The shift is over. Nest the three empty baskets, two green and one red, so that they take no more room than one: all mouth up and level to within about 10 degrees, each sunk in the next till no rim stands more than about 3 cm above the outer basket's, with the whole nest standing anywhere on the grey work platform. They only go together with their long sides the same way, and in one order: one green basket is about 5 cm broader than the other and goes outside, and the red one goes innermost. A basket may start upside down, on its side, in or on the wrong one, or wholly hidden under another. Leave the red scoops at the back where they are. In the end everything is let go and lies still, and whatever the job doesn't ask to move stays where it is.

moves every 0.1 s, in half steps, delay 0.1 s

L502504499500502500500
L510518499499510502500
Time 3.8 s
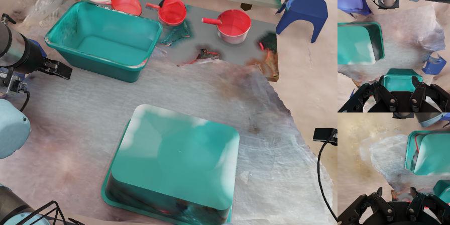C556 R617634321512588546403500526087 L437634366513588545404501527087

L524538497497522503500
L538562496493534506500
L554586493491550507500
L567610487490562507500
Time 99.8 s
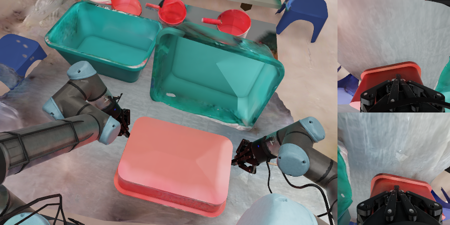C556 R578715337451587501502502400000 L483715361543587478548498588000

R497502503512500499500 L504498499513500494500
R497500503512500499500 L504498499513500494500
R497500503512500499500 L504498501513500496500
R497500503512500499500 L504498501513502496500
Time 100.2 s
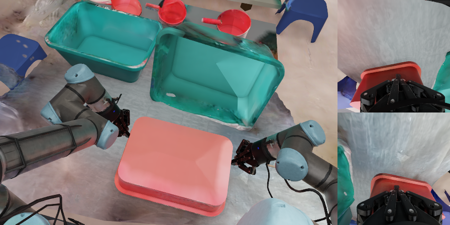C556 R578715337452588505502507400000 L483715361545588483548493588000

R497500503512500499500 L504498501512502497500
R497500505512500499500 L504496501512502497500
R497500505512500499500 L504496501511500495500
R497496505514500498500 L504494501511500495500
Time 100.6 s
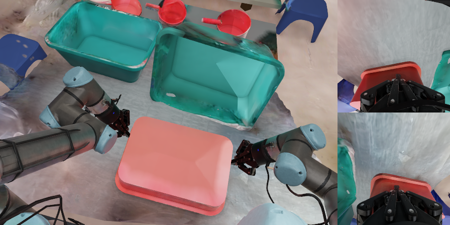C556 R578715337453588509502512401000 L483715361546588487548488587000

R497494505514500498500 L504490501513500494500
R497490505514500498500 L504488501513500494500
R497488505512500499500 L504484501513502496500
R497486505512500499500 L504482501513502496500
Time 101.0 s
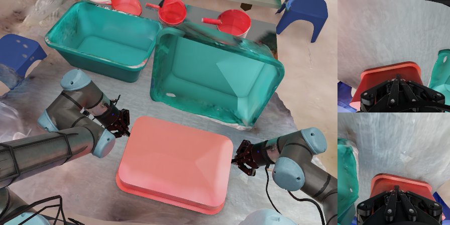C556 R578714338455588514503517402000 L483715362547588492547483586000

R497484505512500499500 L504480501513502496500
R497484505512500499500 L504480501513502496500
R497482505513500501500 L504480501511500495500
R497482505513500501500 L504480501511500495500
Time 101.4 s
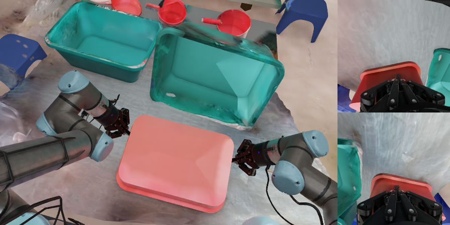C556 R578713339456588519503522403000 L483713362548588496547478585000

R497482505514500498500 L504480501511500495500
R497482505514500498500 L504480501513500494500
R495484505514500498500 L504480501513502496500
R495484505512500499500 L505480503513502496500
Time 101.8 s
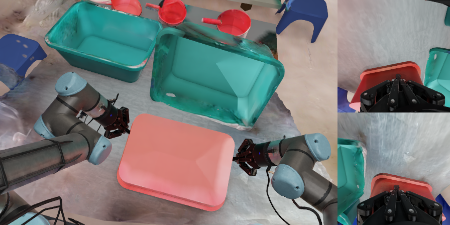C556 R578711339457587523503527404000 L484711363549587501547473584000

R495484505512500499500 L505480503513502496500
R497484505512500499500 L507480502512502497500
R497484505512500499500 L506480500511502495500
R497486505510500499500 L506484500509500495500
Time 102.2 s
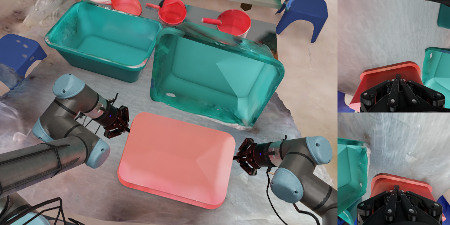C556 R579709340458586528503532405000 L484709363550586505547468582000

R497490505508500500500 L506486498507500496500
R495492504 L504490499
R495496504 L503492497
R494498502 L503494497
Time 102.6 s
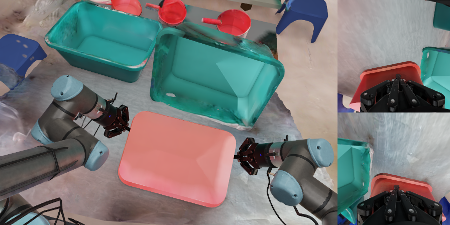C556 R579707340459586531504535407000 L484708364551586508546465581000

R496498501 L505496496
R496500501 L505496496
R496500501 L505496496
R496500499 L505496496
R494500500 L503496497
R494500500 L503496497
R494500502 L503496497
R494500502 L503496497
R494500502 L503496497
R494500502 L503496497
R494498502 L503496497
R494496502502500501500 L503494497501502498500
R495494504505500503500 L504490499505502496500
R495490504509500502500 L504486501508502498500
R495486505511500501500 L504484501510502497500
R497484505512500499500 L506482500512502497500
